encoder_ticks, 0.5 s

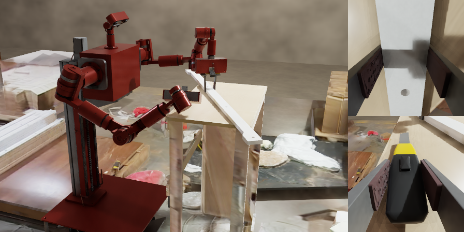R joints 155 -90 -100 -64 80 103 -53, 409 -23 30, -13 89 -43, 99 13 -1, 33. L joints -7 85 -31 -67 -84 122 -3, 448 247 18, -2 0 -100, -87 -50 1, 44. Camera 948 -1675 587, -32 88 -34, 94 34 0
3815,1030,913,1325,2953,3221,1439,33,1973,3020,1691,1284,1092,3441,2016,44

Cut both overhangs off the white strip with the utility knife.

3700,1154,1083,1151,3059,3274,1635,0,1965,2994,1697,1337,1118,3432,1946,0
